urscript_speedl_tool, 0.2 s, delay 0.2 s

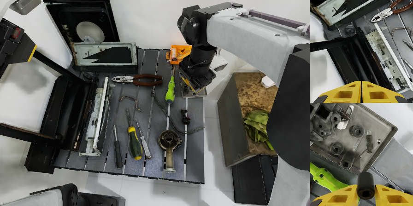R 93 483 316, -2 100 5, 57 5 -82, 15. L -262 246 255, 10 89 45, 86 15 -49, 0. Camera 558, -5 88 46, 100 6 0

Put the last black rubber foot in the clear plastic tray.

speedl(in_tool([0.007, -0.012, 0.014, -0.01, 0.01, 0.17]), a=5) # right
rq_move(228) # right
speedl(in_tool([0.000, 0.000, 0.000, 0.00, 0.00, 0.00]), a=5) # left
rq_move(255) # left
